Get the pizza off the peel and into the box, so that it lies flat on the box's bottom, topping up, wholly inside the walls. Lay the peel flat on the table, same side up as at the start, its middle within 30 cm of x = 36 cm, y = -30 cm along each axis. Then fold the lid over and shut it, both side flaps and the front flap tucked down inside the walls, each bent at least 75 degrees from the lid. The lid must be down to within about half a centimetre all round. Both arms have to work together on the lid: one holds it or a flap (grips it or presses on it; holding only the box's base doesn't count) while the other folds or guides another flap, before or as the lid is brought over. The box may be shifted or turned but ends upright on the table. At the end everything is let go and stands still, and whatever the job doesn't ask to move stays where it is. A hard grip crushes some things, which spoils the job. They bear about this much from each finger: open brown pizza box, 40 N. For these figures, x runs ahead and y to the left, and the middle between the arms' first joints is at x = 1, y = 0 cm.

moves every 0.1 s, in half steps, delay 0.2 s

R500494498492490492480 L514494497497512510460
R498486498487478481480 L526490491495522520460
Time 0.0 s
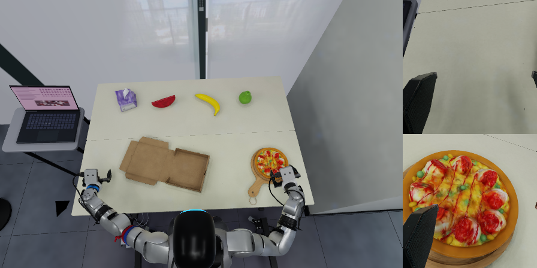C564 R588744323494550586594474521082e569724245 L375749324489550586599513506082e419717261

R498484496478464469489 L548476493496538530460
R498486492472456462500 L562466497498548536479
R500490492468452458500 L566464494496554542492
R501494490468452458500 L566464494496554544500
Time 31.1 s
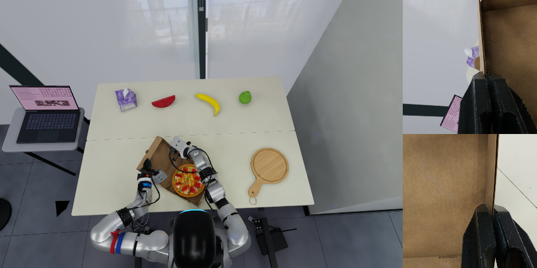C564 R458743349423548542547499588002e511714290 L439721328495518598530594484002e415695253

R496498496
R496498496
R496498496
hold
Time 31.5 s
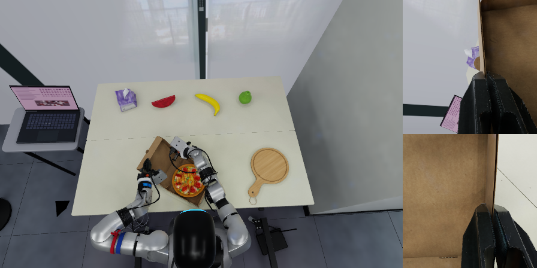C564 R458743349423548542547499588002e511714290 L439721328496518598530594484002e415695253

R498498498500500502519 L500500500500500500518
R498498498500500502519 L500500500500500500518
R504500506502502498512 L500500500500500500512
R509502511
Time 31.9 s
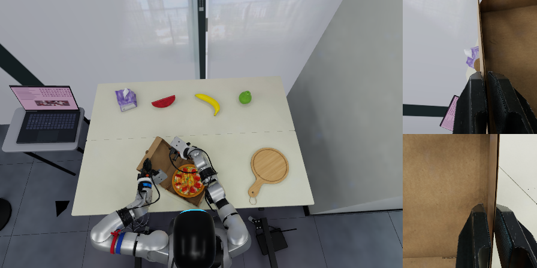C564 R457743348421547540546501589012e511714290 L439722328496518598530594484012e415695253

R506502506
R504498504
R504498504
R523494489500502500521 L519490491504512496500
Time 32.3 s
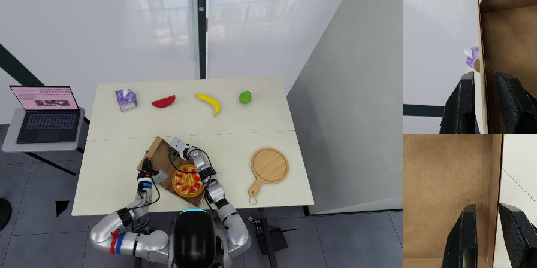C564 R457743348422547540546501589019e511715290 L439722328496518598530594484018e415695253

R541484478500500500521 L537482482508524494500
R556466467504500500511 L545480478510530495500
R556456461508498500500 L547484478508526494500
R556462459506500502500 L541488482506522496500
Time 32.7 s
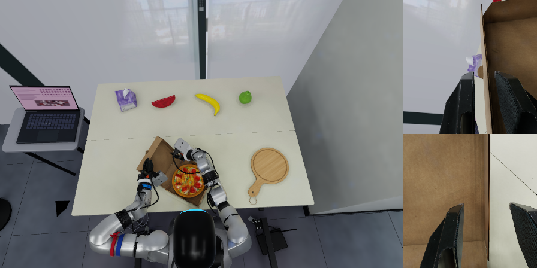C564 R463743346422547541548503588039e514722287 L442719326504515599530594485018e415693251

R556468457506500504500 L529494486502512498500
R557474453504498504500 L517498489
R556478455504498504500 L513500491
R556480455504500504500 L490480501492506498482
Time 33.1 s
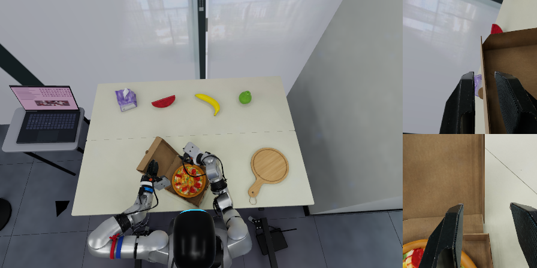C564 R474738339421544543548501588039e521731282 L448716324515510598530594485018e415692248

R559484451504500506500 L470460508486512495483
R557486453504500506500 L461450514484516493494
R558484455504502506500 L461464514482520491500
R563486453502502508500 L455474514481520489500
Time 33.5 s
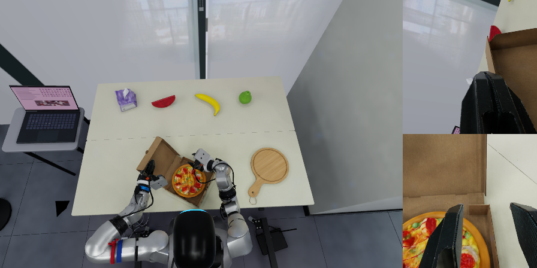C564 R484735331420542544548500588039e529736277 L446712324519515597530593480000e416689244

R560488455502502508500 L449476513482518491500
R563490453502502508500 L443492515480516491500
R565492453504502508500 L437506517480516491500
R562494455504502508500 L437514515482516491500
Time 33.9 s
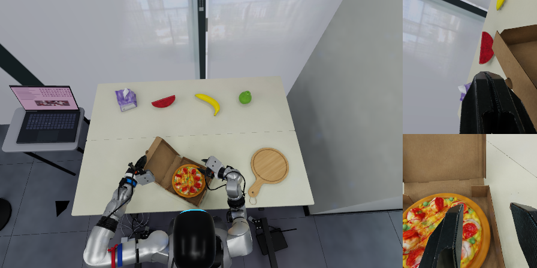C564 R495733323419538545549500587039e536740271 L438707326532524591530589466000e417687241

R562492455504502508500 L439522515482516491500
R567492453504502508500e545504442 L439530515482514491500
R567496453502504508500e547502440 L441530513484512491500
R563494451503502510500 L449536509486512491500
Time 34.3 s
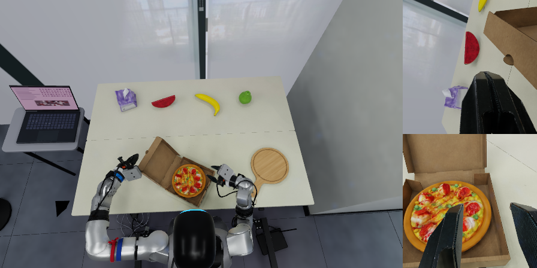C564 R504732316418534546550501587039e541742264 L431710329542533584528584453000e415690246

R565492453503504510500 L460544508486514491500
R566494455504504508500 L466544506486512491500
R558496461504504506500e529490441 L478538501495506478500
R550500467504502506500e531486444 L490532495502500464500
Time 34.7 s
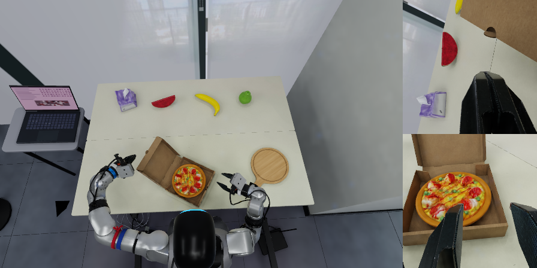C564 R517731307417529548551502586039e548742252 L424722331555542572525574437000e416699258

R531500480 L507526490504500458500
R516498493 L511514491506500460500
R510502499 L509504490508498468500
R508506498e521486481 L509500490507498474500
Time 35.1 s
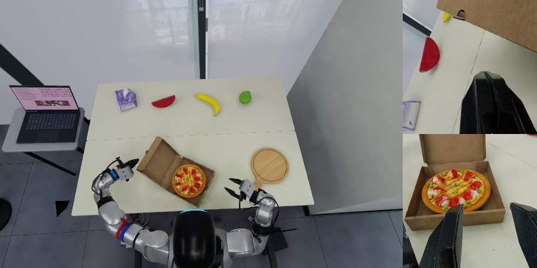C564 R523731302417525549551501586039e551741245 L425731330565536567534566433000e419709265

R508506498e523484479 L511498489505498480500
R502504496 L510496493505498482500
L510496493503500484500
L506496494503498486500
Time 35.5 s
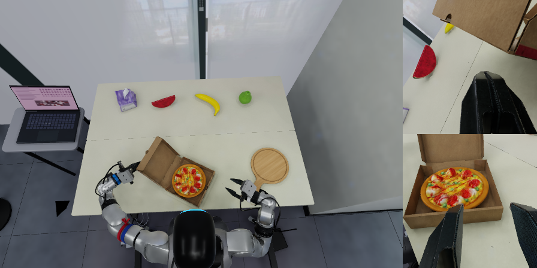C564 R524731302417525550552501586039e554740243 L429734328570523567544560433000e420714263

L506498494503498486500
Re517486489 L506500494503498488500
Re519486489 L502496498503498490500
L498494500502498492500
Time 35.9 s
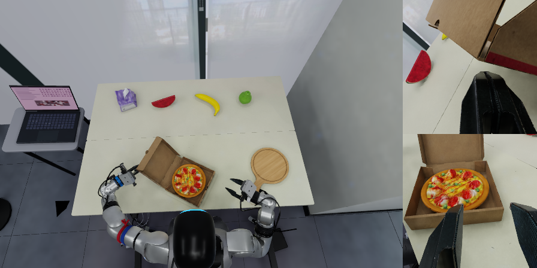C564 R525731302417525550552502585039e554739242 L431735326573518566547557433000e419715262

L496492502502496494500
L492494502
L492494500
L492496500
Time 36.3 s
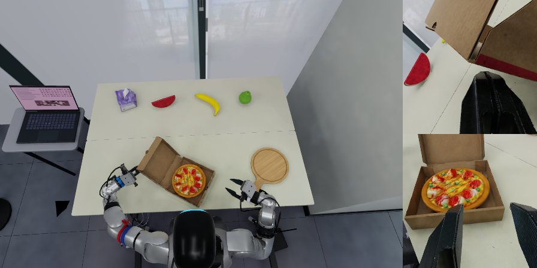C564 R524731302417525550552502585039e556738241 L432735326573515566549556433000e419716261

L494496500
L494496502
L496498500
hold
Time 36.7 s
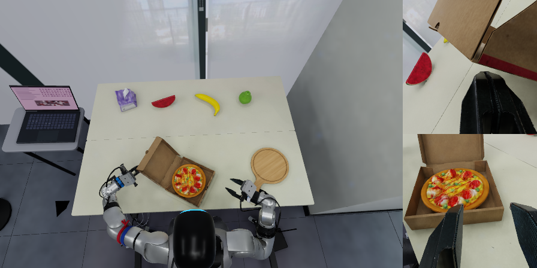C564 R525731302417525550552502585039e556738241 L432735326573515567550555433000e419716261

hold
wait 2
L510488495498500500500
L523476489496502500500
L549470477484502497500
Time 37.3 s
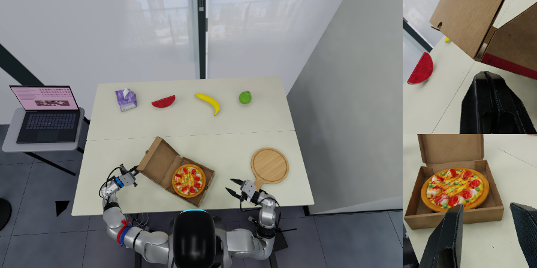C564 R525731302417525550552502585039e556738241 L431734326572514567551555434000e419715261

L572468472476502493500
L588470467470500490500
L596476467468500490500
L598484465468500492500
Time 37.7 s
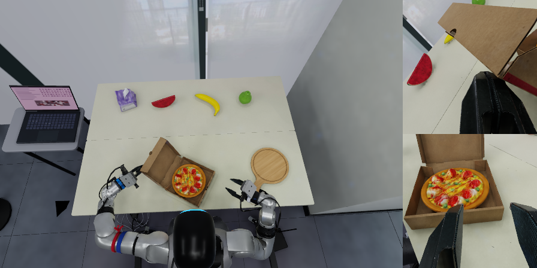C564 R525731302417525550552502585039e556738241 L435727323570518569553552433000e415703254

L598488463468500494500
L600498463466498498500
L598500463466496498500
L594512461464494500500
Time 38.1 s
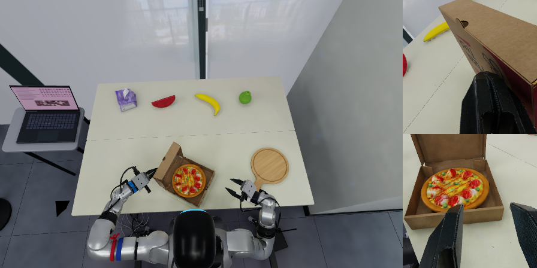C564 R525731302417525550552502585039e556738241 L452722316569528566557534426000e415691246

L592520461466494502500
L588534463466492502500
L582542462466492502500
L572552466466490504500
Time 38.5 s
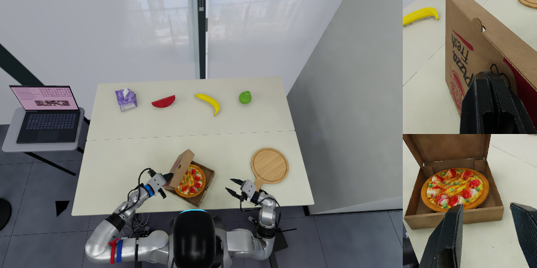C564 R525731302417525550552502585039e556738241 L468723311566540563562519423000e416690246

L566556467468490506500
L556564469472492508500
L546568470475492513500
L533564478481496515500e525560559
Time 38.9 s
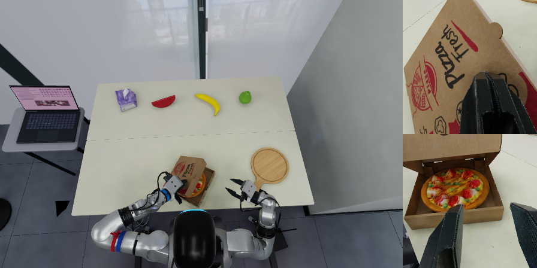C564 R525731302417525550552502585039e556738241 L482732305563552558566503425000e416697256

L527556483487500515500e526556547
L516546495493500512500
L512536501497500510500
L508534498497500510500
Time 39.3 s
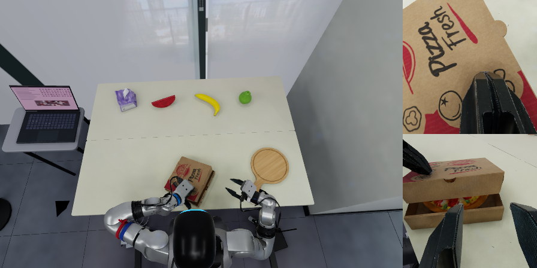C564 R525731302417525550552502585039e556738241 L488743301557564551568498427000e420706267

L508528500500502508500
L508524500500502506500
L506520500500502506500
L506516500
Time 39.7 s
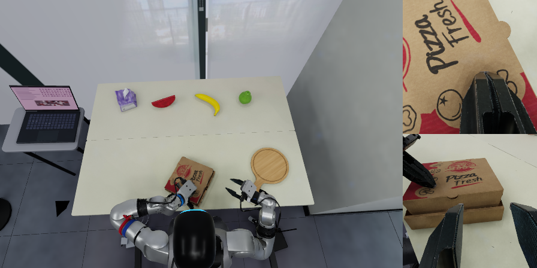C564 R525731302417525550552502585039e556738241 L490749300554569549569498427000e422710270

L506514500502502504500
L508514502
L508516502
L506510502
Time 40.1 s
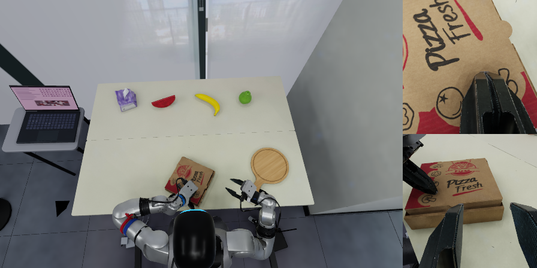C564 R525731302417525550552502585039e556738241 L490753300551572547569498428000e424712271

L508500502504504500500
L508496500
L508496498
L508496498
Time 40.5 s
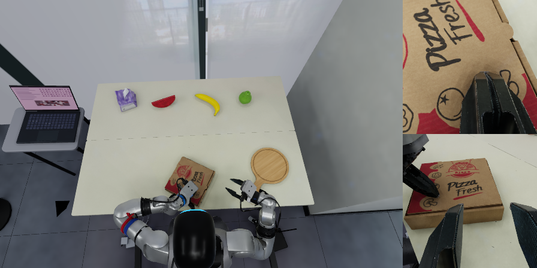C564 R525731302417525550552502585039e556738241 L490755300550572548569499428000e424714271

L508496498
L506496498
L504498500
L502498500
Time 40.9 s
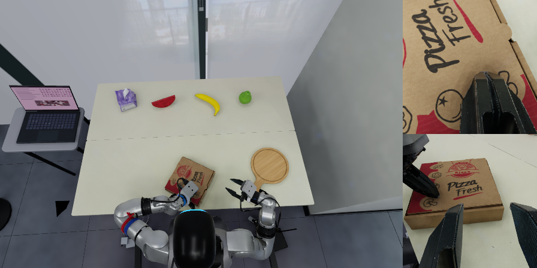C564 R525731302417525550552502585039e556738241 L490755300551572548569500427000e424714272

hold
hold
hold
hold
